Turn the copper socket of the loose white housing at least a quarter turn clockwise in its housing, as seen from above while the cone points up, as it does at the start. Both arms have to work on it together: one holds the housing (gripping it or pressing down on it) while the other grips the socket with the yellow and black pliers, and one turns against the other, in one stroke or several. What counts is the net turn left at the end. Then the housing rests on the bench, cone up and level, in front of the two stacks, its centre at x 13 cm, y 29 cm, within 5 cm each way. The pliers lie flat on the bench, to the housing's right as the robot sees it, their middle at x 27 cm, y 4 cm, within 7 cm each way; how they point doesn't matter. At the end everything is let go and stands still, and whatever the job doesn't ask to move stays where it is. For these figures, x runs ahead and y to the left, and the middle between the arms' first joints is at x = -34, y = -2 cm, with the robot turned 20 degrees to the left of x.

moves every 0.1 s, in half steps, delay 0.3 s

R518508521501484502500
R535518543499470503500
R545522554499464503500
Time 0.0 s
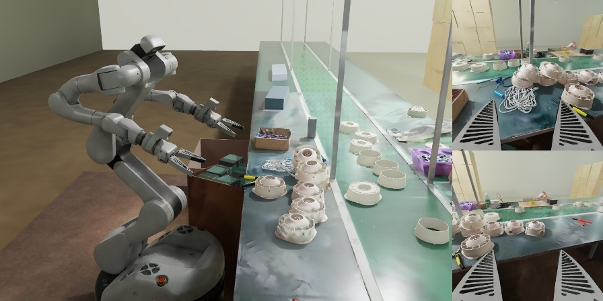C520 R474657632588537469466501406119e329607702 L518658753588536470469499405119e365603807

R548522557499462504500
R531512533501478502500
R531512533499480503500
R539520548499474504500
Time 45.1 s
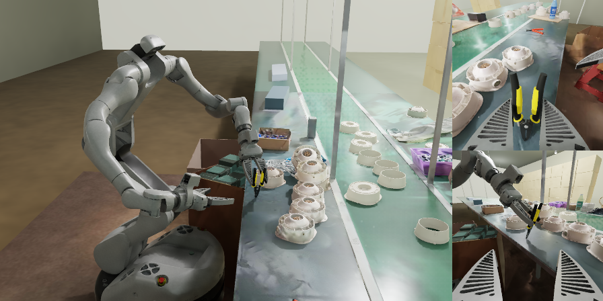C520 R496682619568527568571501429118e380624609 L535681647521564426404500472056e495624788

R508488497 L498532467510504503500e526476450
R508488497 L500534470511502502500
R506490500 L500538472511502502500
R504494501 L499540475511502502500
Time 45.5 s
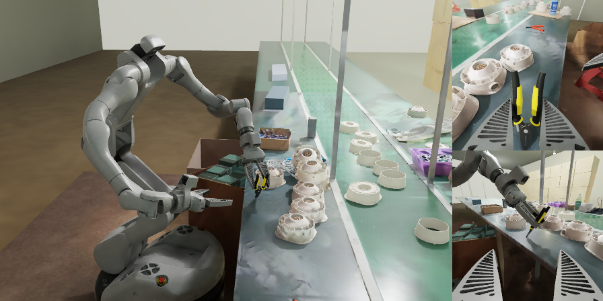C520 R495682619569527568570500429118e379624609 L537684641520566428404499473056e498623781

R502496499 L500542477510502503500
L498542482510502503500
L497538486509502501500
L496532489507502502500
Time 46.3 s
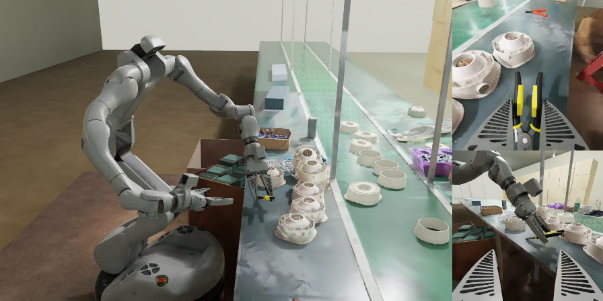C520 R496681618569526567570500428118e379624609 L539695632518573435404499472055e501618765

L497520499504502501500e509484488
L503516501
L501518502
L500518500504502499500
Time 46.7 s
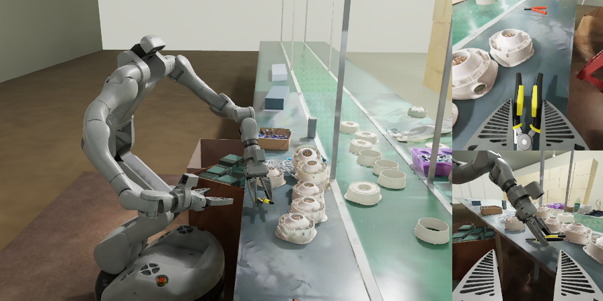C520 R496681618569526567570500428118e379624609 L539697630517574435404499473055e502617763

L499514503
L499510504
L499510504
L499510504
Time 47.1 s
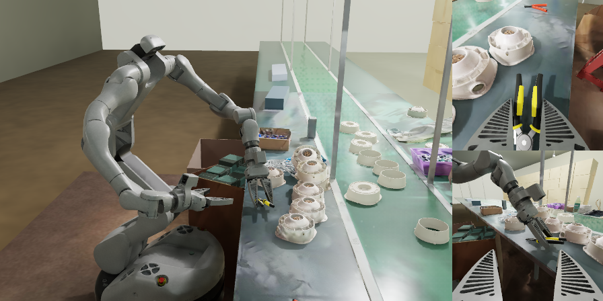C520 R496681618569526567570500428118e379624609 L539699630517575436404499473055e502617761

L498508505
L498508505
L499508504
L499504504
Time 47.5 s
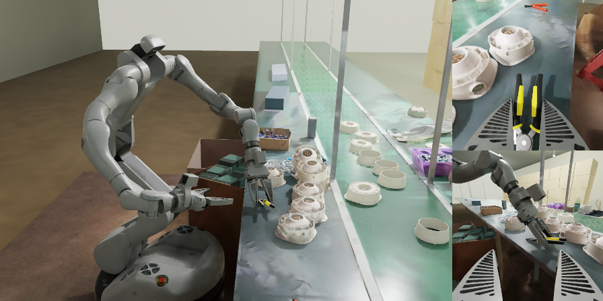C520 R496681618569526567570500428118e379624609 L539699629517575436404499473055e502616761

L501504504
L499504503
hold
hold
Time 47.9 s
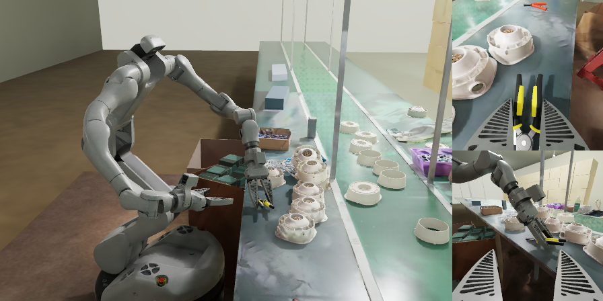C520 R496681618569526567570500428118e379624609 L539700630517575436404500473055e502616760

hold
L498502501503500501516
L500502500503500501516
L500502500500500500525
L500502500500500500516
L500502500500500500522
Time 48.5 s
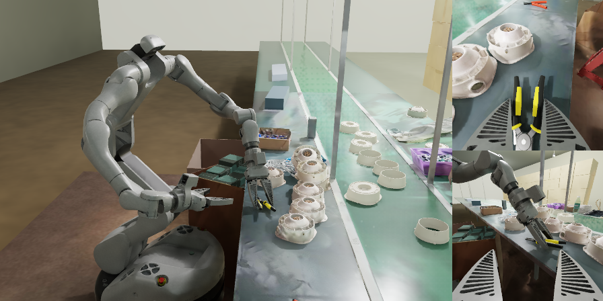C520 R496681618569526567570500428118e379624609 L539700630517576437404500473064e502616760

L502502499500500500515
L502502499500500500522
L501500497500500500516
L499498498500500500509
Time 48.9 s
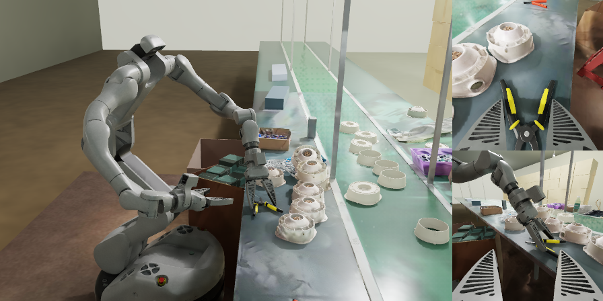C520 R496681618569526567570500428118e379624609 L539701630517576437404499473093e502616760

hold
hold
hold
hold
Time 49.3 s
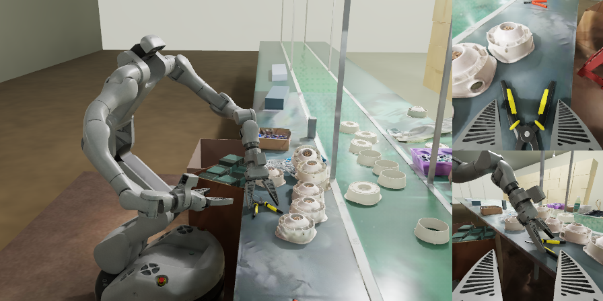C520 R496681618569526567570500428118e379624609 L539701630517576437404499473111e502616760

L500490506497500499500
L498478511
L495458527491498499500
L490442538486498497500
L485436552486500497500
L481430558486500497500
